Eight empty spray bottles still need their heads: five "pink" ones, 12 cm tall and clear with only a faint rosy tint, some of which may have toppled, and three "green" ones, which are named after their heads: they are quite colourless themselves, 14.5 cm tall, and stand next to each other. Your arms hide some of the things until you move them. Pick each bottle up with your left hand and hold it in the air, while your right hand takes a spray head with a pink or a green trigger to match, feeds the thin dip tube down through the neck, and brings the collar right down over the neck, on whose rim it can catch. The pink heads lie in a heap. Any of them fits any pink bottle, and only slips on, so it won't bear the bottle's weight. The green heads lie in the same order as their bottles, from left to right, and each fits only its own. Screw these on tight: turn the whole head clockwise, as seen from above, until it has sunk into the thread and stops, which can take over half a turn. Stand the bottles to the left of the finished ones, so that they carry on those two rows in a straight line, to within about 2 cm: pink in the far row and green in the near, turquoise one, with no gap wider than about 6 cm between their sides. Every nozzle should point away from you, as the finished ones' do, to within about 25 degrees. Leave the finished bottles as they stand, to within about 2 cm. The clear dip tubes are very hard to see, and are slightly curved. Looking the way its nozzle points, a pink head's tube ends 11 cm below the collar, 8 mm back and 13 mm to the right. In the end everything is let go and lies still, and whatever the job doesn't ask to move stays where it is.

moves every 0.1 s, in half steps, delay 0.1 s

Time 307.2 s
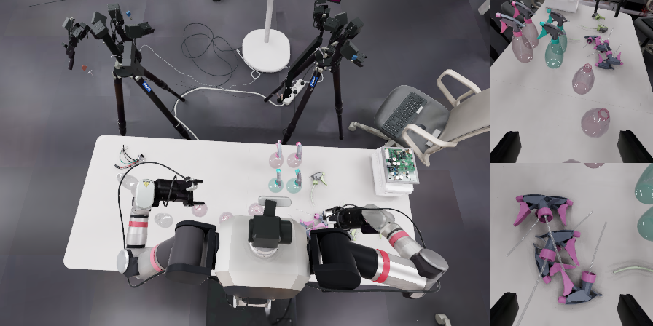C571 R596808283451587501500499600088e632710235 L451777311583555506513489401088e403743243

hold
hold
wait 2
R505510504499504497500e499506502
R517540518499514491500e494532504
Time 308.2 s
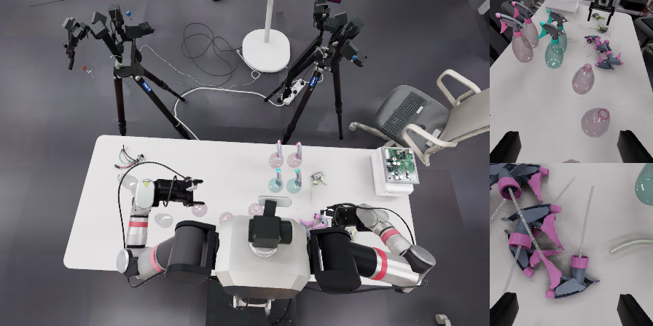C571 R601824291460592506518501598088e629721239 L451777311583555506513489401088e403743243

R498522514499506497500e493520510
R499504504
hold
hold
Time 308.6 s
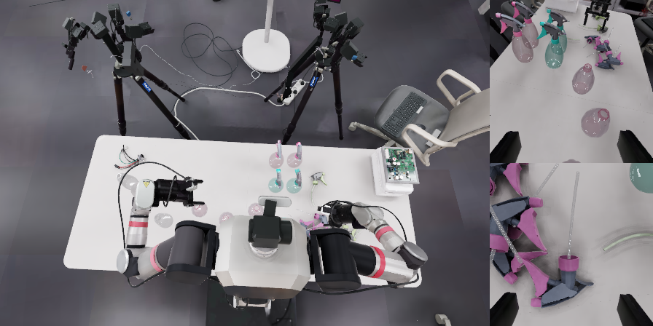C571 R600827293462592507521502598088e628726241 L451777311583555506513489401088e403743244

hold
L504500501498500499500e499500502
L515500500494500494500e500502506
L530498503487498488500e502506513
L545496504480498483500e504508520
L560494504474498481500e505510529
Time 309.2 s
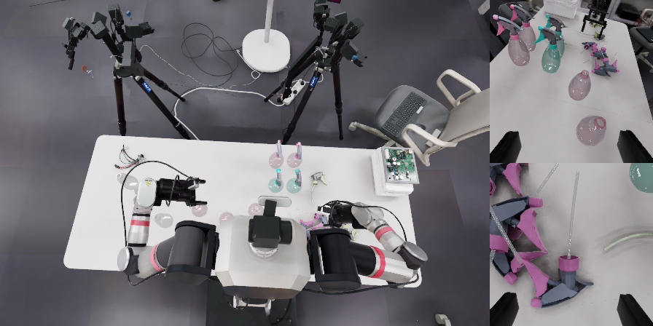C571 R600827293462592507521502598088e628726241 L457777312587549502513479403088e404744246

L568494505467498479500e506512533
L577492502460498475500e508512540
L582492499454500475500e509512545
L586492494446502479500e511512550
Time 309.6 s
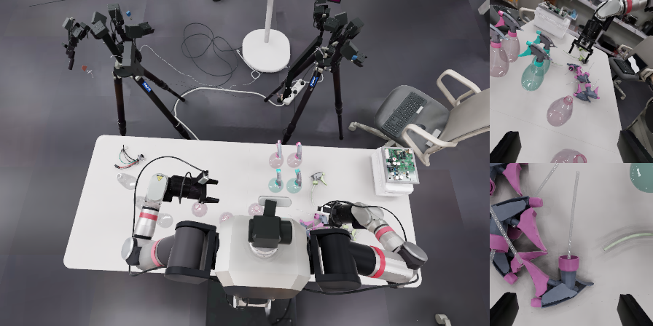C571 R600827293462592507521502598088e628726241 L473775311594532492509450414088e405746254

L587492492439502480500e513510552
L587494490434504483500e514508555
L584500487428506489500e515506557
L579506483423506496500e515502557
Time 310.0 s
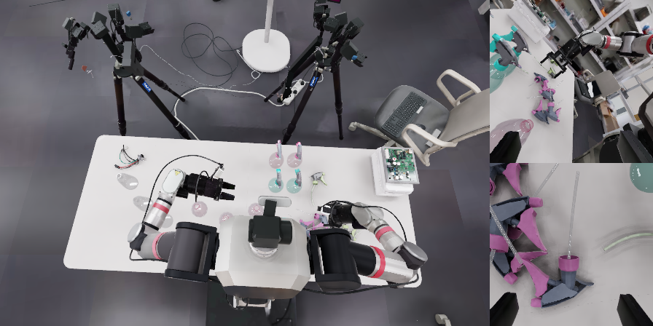C571 R600827293462592507521502598088e628726241 L491774309597512479500415448088e408748264

L571512481422508502500e515500557
L566520479422508509500e517496558
L559530479421508517500e517494558
L548540480421506523500e518490556
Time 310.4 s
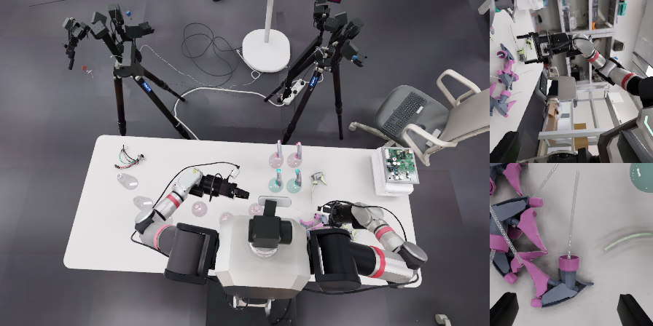C571 R600827293462592507521502598088e628726241 L505777304595502470504400505088e412747276

L537548482424504528500e516488554
L524558483426504535500e517484552
L515566486431502539500e516482549
L503570490436498543500e514480547
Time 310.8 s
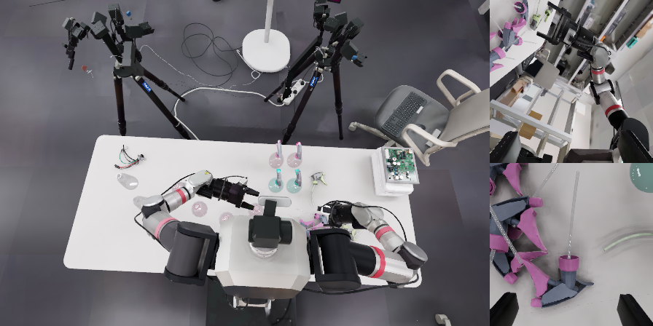C571 R600827293462592507521502598088e628726241 L511788301594507466526422556088e415745286

L491572495440494544500e512478542
L480574502446492544500e511478539
L471572505454490544500e512478535
L465568510461488542500e509478532
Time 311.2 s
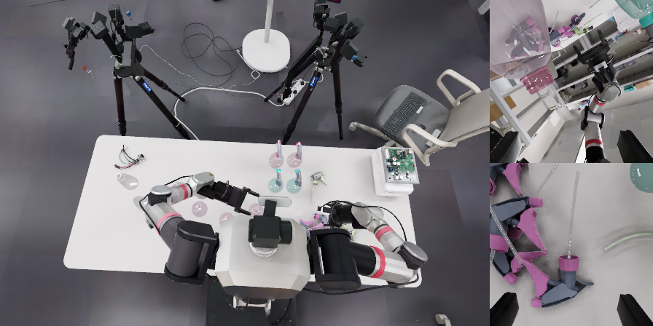C571 R600827293462592507521502598088e628726241 L508803301591523466540462583088e418741294

L462562513466488540500e508480528
L461554517472488535500e509482524
L463544518478488531500e506482521
L465536516484490524500e503486516
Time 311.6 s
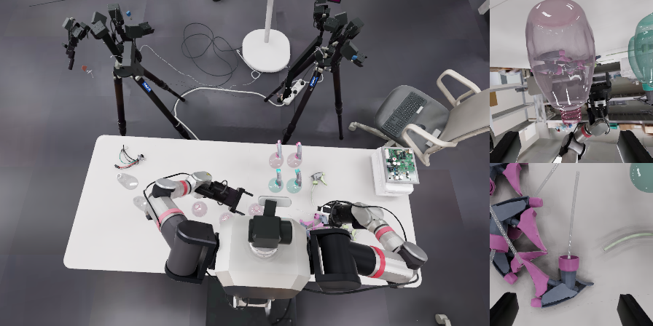C571 R600827293462592507521502598088e628726241 L501814303586538467538492592088e419737299

L475526513490492518500e503490511
L484516510494494511500e502494507
L494504504e501496503
L497500503
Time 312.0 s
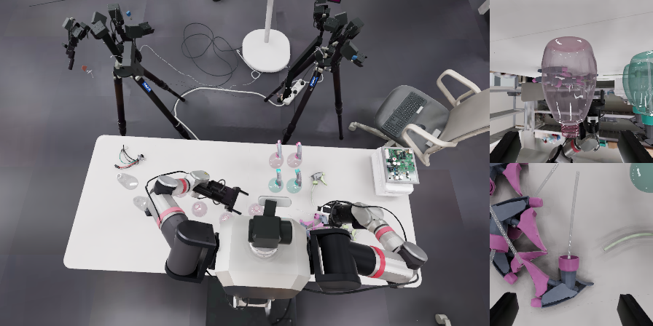C571 R600827293462592507521502598088e628726241 L497818305584544469535500594088e420736301

hold
hold
hold
R496510501500500500487 L507504498
R491520501500500500487 L514508494
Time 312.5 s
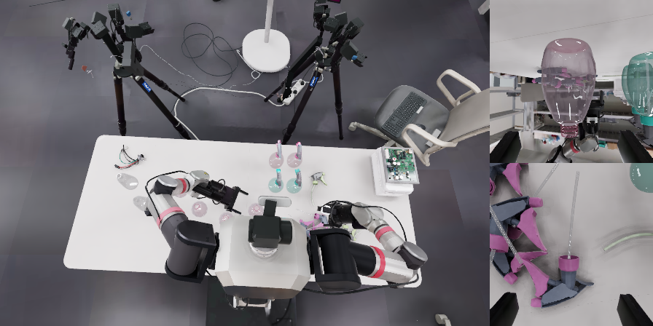C571 R600828292462592507521502598084e628727241 L497818305584544469535500594088e420736301

R489524503500500500479 L520510492
R491522503499500497485 L518512491
R491522503499500497478 L518514491
R490524505500500500485 L518512491
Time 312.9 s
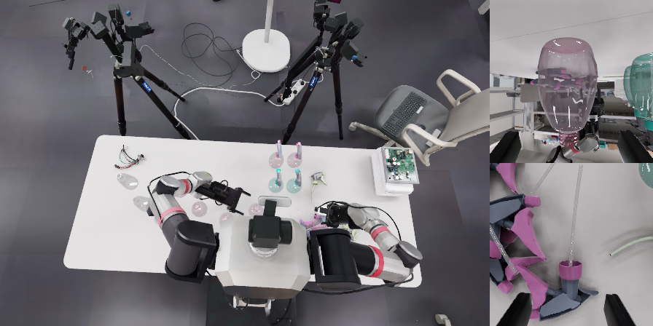C571 R598833293463593506521502598057e626731242 L501820304584544469535499594088e422738301

R491524503500500500482 L518512491
R491522503500500500489 L516512488
R491522503500500500491 L518512489
R491524503 L518512491
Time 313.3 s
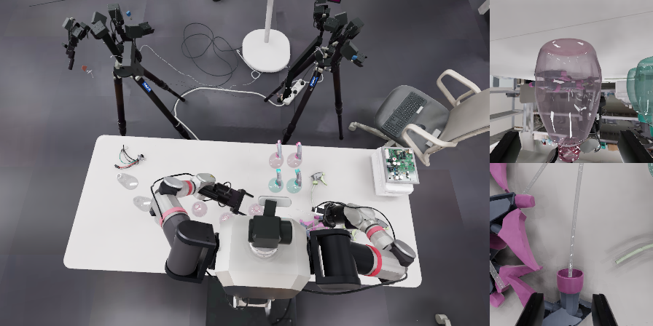C571 R596838293462593506522503598039e624735243 L505822302584544469535500594088e425740301

R491522503 L518512491
R491520503 L518512491
R494514504 L518512491
R497510503 L518512491
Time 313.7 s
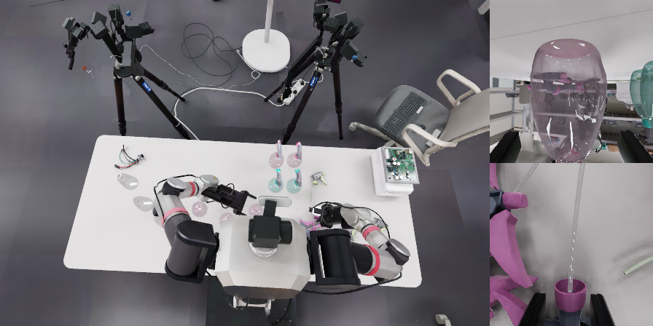C571 R594842293462592506522503598037e622738244 L508824301584544469535500594088e427742300

R497508503 L518512491
R497506503 L518510491
R497506503 L515510492
R497506501 L515510492
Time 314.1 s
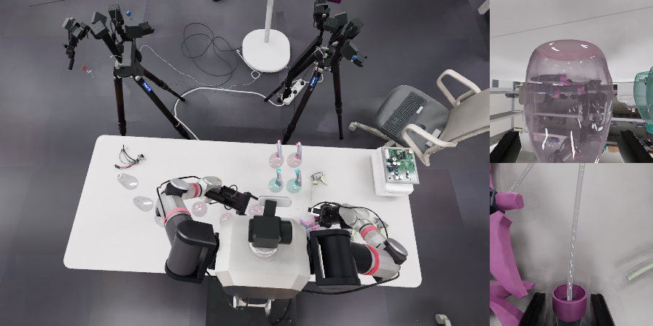C571 R594843293463593506522503598037e621739245 L512825299584544469535500594088e429744300

L508506494
L503502497
R501500503500500500464 L500502500500500500460
R501500503500500500464 L500502500500500500460
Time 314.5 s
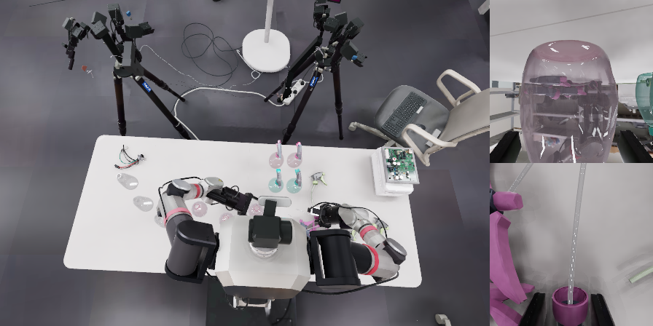C571 R593844294463593506522503598030e620740245 L513826299584544469535500594075e430745300

R500500500500500500472 L501502498500500500460
R500500500500500500472 L501500498500500500460
R500500500500500500472 L501500498500500500460
L501500498500500500460
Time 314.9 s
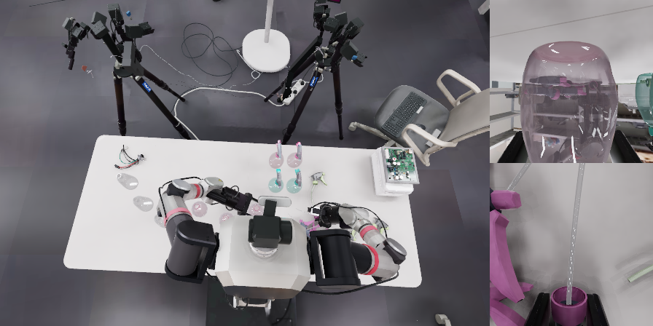C571 R594844294463593506522503598029e621739245 L513826299584544469535500594070e430744300

R500488500 L500490500
R500476500 L500478500
R504472501 L497472503
R502472501 L499470504
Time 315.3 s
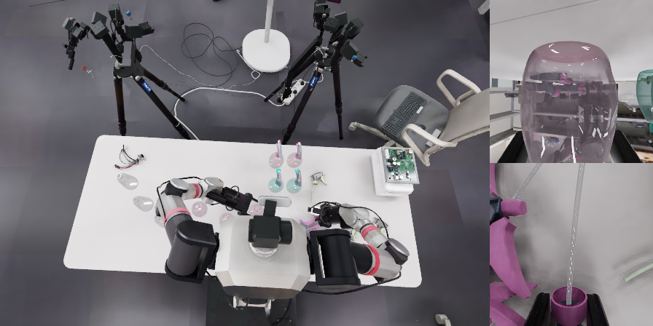C571 R593840294462592506522503598029e622737244 L513823299584544469535500594070e428742301

R502472501 L499470502
R503472499 L499470502
R504472499 L499470504
R504472499 L499470504
